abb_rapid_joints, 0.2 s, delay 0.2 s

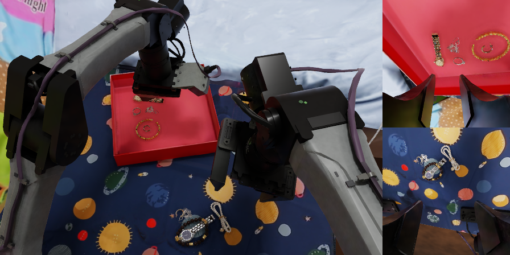R joints 20 72 68 -70 -4 26, 200 -126 166, 22 17 -96, -7 -98 -19, 74. L joints -22 134 123 -71 -1 72, 459 89 77, 14 -4 -99, -99 6 -14, 35. Camera -47 -71 708, 55 7 -83, 12 -99 0
T_ROB_R: MoveAbsJ [20.4,72.3,68.3,-70.3,-4.4,26.0], vmax, fine, tool0;
T_ROB_R: g_MoveTo 74.4;
T_ROB_L: MoveAbsJ [-21.6,133.6,123.0,-71.1,-0.7,72.0], vmax, fine, tool0;
T_ROB_L: g_MoveTo 35.1;

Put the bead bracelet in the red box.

T_ROB_R: MoveAbsJ [38.1,86.0,59.7,-60.0,-1.0,53.3], vmax, fine, tool0;
T_ROB_R: g_MoveTo 73.9;
T_ROB_L: MoveAbsJ [-12.4,119.6,124.0,-90.1,0.0,41.4], vmax, fine, tool0;
T_ROB_L: g_MoveTo 35.2;
